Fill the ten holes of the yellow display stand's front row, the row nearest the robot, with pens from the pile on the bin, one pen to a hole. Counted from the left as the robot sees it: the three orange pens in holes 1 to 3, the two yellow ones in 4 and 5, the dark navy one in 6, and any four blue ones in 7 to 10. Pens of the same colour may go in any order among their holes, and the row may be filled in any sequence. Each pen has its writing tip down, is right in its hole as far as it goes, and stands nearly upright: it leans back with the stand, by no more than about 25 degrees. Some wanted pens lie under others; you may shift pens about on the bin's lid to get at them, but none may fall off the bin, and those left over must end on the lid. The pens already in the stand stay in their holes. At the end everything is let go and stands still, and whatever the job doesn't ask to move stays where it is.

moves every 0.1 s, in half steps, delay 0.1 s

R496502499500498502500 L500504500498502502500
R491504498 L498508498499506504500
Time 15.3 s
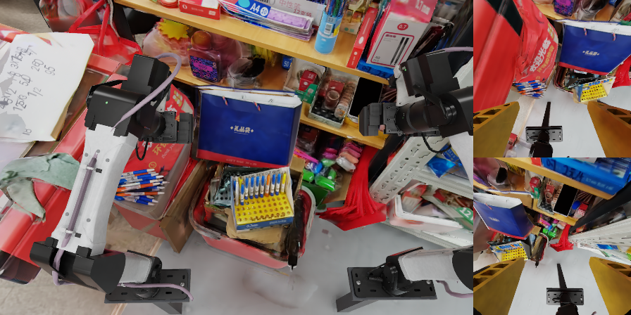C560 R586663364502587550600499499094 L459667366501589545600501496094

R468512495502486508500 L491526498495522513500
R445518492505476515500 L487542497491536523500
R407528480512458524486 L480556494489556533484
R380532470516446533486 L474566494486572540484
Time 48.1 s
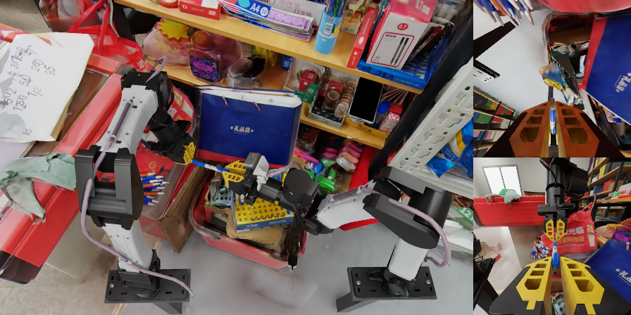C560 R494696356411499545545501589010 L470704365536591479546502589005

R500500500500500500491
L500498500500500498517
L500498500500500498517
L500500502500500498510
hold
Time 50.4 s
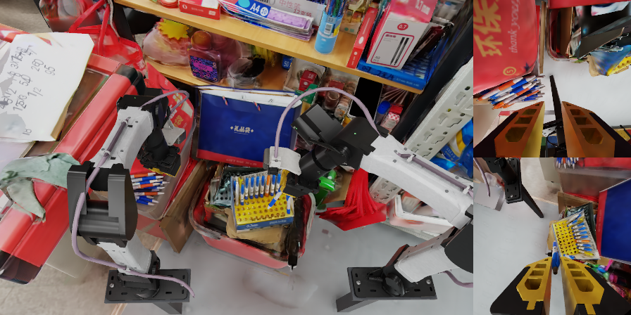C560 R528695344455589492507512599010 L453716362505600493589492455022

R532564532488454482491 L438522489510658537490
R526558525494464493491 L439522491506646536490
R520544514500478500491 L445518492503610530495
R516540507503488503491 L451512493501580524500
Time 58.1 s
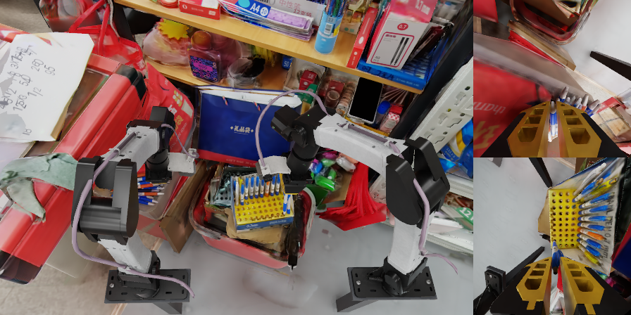C560 R533721353479594474486523596010 L447732368489599507509508401007

R498526498494498499500
R497532497491498498500
R497530497492498500500 L500500500500500502505
R497524497494496499500 L498496502502500502500
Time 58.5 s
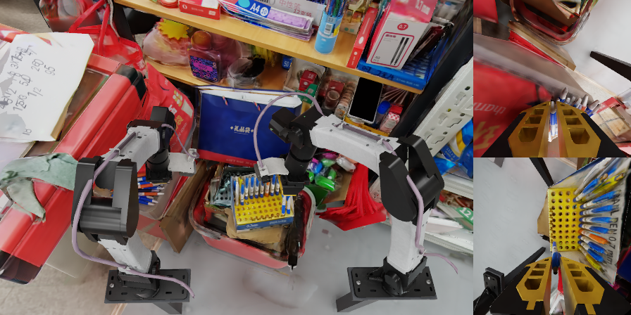C560 R532724353479594472486526596010 L447732368489599507509508401007

R497518497 L498490502504500501500
R500512498 L498482500
R500506498 L498472498506500499500
R500504498 L499464494508500498500
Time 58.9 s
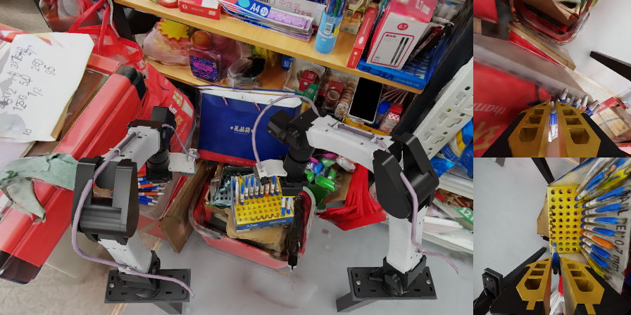C560 R532727353480593470485527595010 L447732368488599507509508401007

R500506498 L499456494510500498500
R500506498498498500514 L500460498510500500500
R500504498498498500514 L500468500508500498500
R502502498498500500509 L500478502506500499500
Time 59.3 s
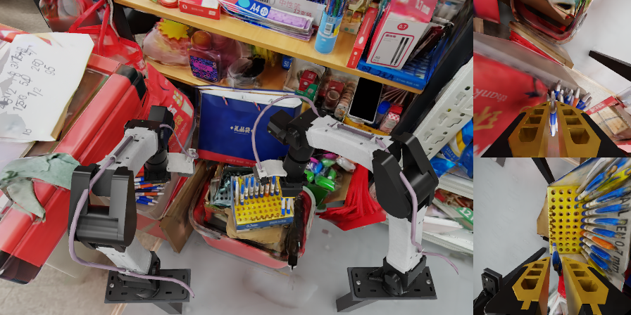C560 R531727353480593469485528595019 L447728366488599508509509401007

L501480506506500499500
L502480508508500498500
L500480510508500498500
L502480510508500500500
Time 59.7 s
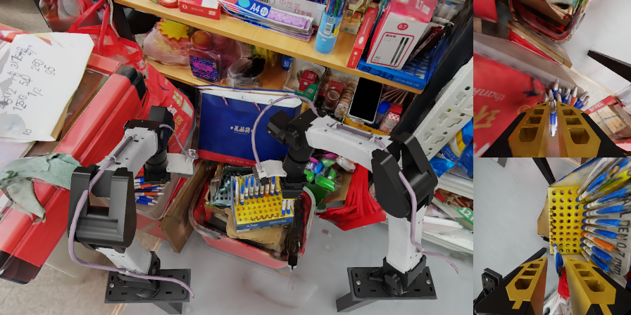C560 R531727353479593469484528595024 L446728365488599507509508401007

L502480510508500498500
L500482508508500498500
L500486508
L499492506
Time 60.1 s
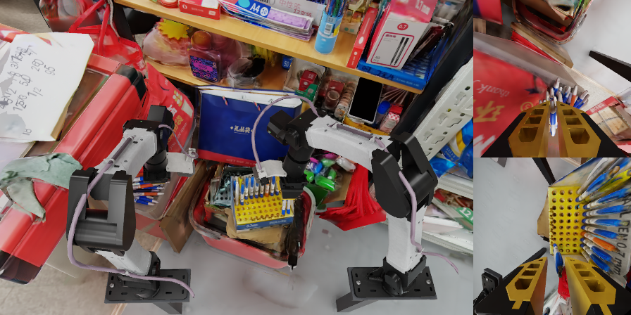C560 R531727353479593469484528595024 L447726366489599509509510401007

L501496504
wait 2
R498490502502500502500
R498480502507500505500
R495464505510500508500 L504496501
R494448508515500511500 L510494500
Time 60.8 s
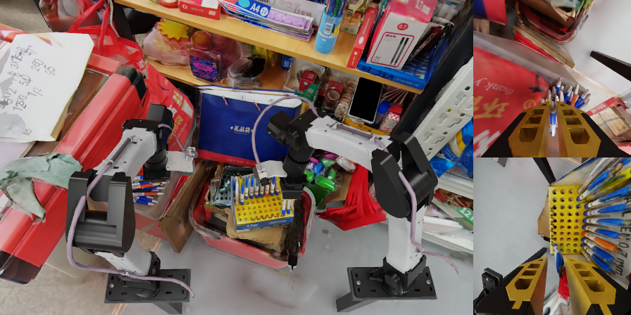C560 R532727352479593469484528595024 L447726366489599510509511401007

R486440509520506518500 L522486499
R479444509523512521500 L532480497
R467444501526526533500 L540472497502490498500
R457442493526536543500 L542468497501478496500
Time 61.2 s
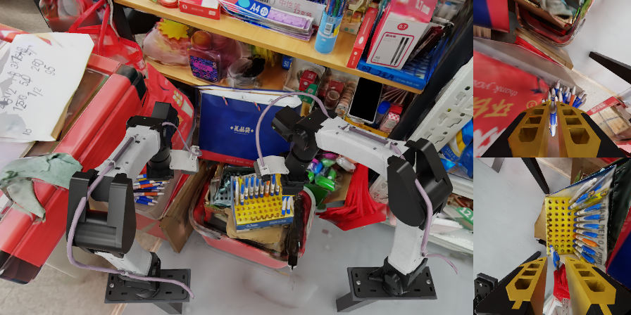C560 R529721355469593481485515598024 L450723366489599510508511401007

R449432483524544554500 L545466498499446488500
R444426480522548561500 L547464500500418480500
R443428476514548564500 L544472502493384471500
R447434475507548568500 L539482501486360466500
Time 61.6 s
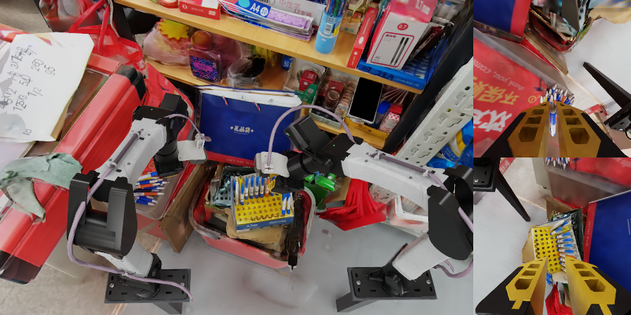C560 R520711356439578510503490599024 L457715366493599509532511406007

R452440478501544569500 L537490500478346466500
R455444481499544570500 L533494499470338468500
R458448487496540573500 L531494501463334471500
R459450491494538573500 L531492503459332474500
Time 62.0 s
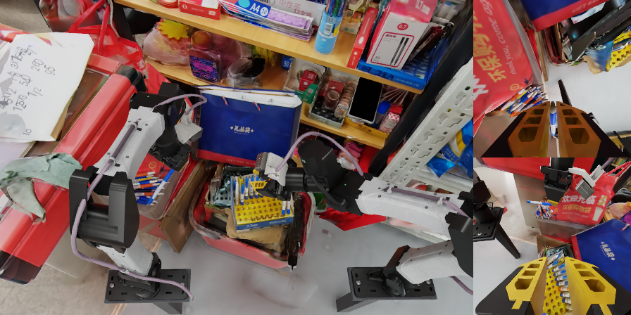C560 R510699353414541530526484595024 L462710366505600500587495450007

R467464499490532564500 L533492503452334478500
R473488506487526550500 L533490501445334482500
R486506511484520530500 L531492503439340485500
R492508512486516518500 L530492506436346490500
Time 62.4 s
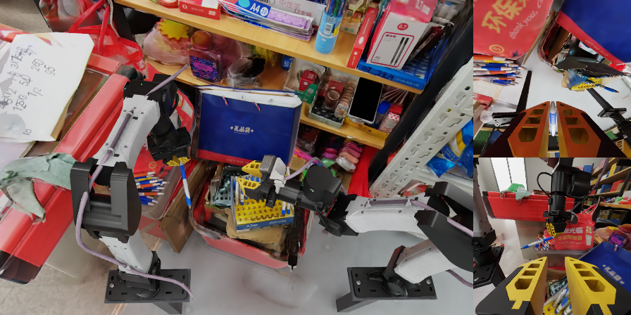C560 R503690351409505540540493592024 L465706365520597490594483530007

R498502509490512510500 L526496504443372492500
R499500506493510506500 L522500505450394495500
R499502504495508503500 L515506503462430496500
R499502504495506503500 L509512502471454498500
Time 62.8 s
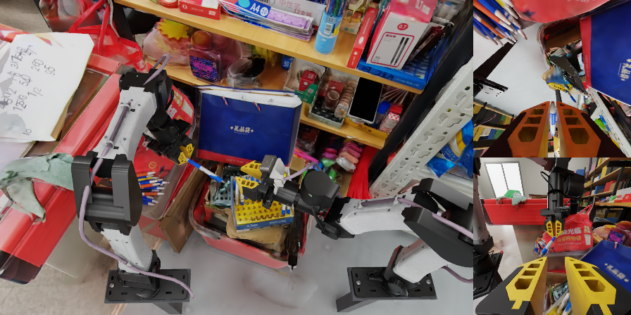C560 R502691351410502543543498590024 L469702365532593484559493581007

R499502504495504503500 L504516501479474499500
R499502504497504503500 L500518502485486499500
L500518502488492501500
L498518502490494500500
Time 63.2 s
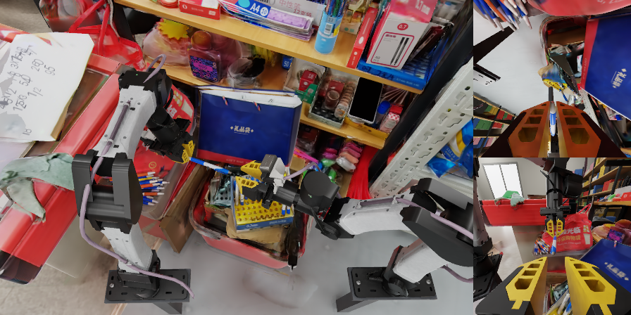C560 R502691352411501545545500589024 L470702365535592483548498588007

L498516500492496500500
L498508500
L500504498
L502504498
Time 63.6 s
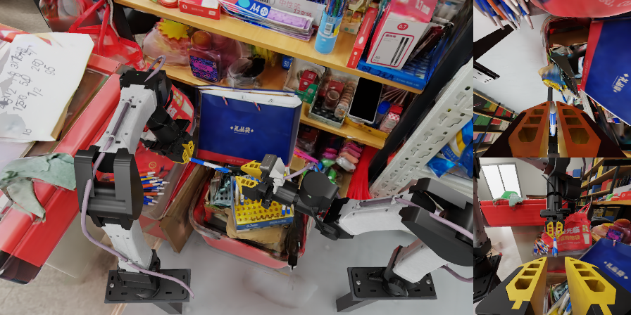C560 R502691352411501546546501589024 L469704366536591480546501589007

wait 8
R491502504
R481506508
R465510516
R452500525
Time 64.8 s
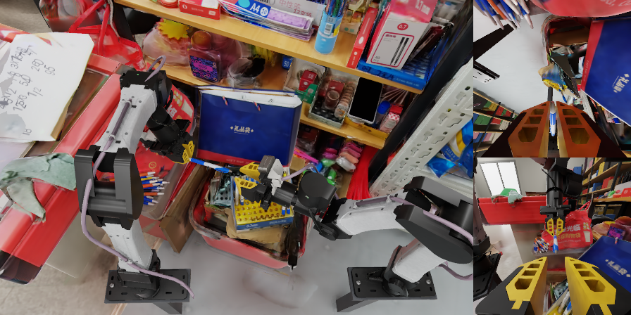C560 R501694352411503545545501589024 L469704366536591480545502589007

R453490527504500507500
R463488525504500507500
R475486518503500505500
R484482512503500505500
